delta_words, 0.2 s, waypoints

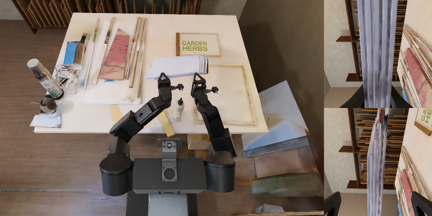R 210 902 698, -15 -1 99, 4 100 1, 81. L 24 901 719, -10 2 99, 1 100 -1, 23. Camera 1208, 2 87 49, 100 -2 0

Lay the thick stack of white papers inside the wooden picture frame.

R left 1 down 1 near 1 tipaway 0 open 1 L up 9 near 1 tipaway 1 tipright 1 close 23
